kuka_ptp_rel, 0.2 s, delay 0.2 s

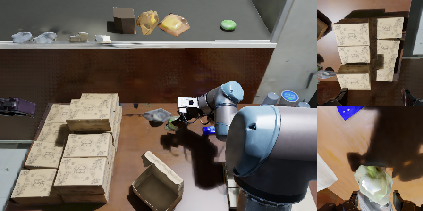R joints 86 -60 107 -154 -54 -63, 656 -59 67, 27 58 -77, -90 43 0, 61. L joints 71 -127 111 -103 -82 -15, 374 360 425, 50 -2 -87, 2 100 -1, 87. Camera -1 3 862, 68 2 -74, 1 -100 -1

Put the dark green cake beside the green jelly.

R: PTP_REL {A1 0.29, A2 0.98, A3 -0.21, A4 -0.98, A5 -0.09, A6 0.34}
L: GRIP(87.6)
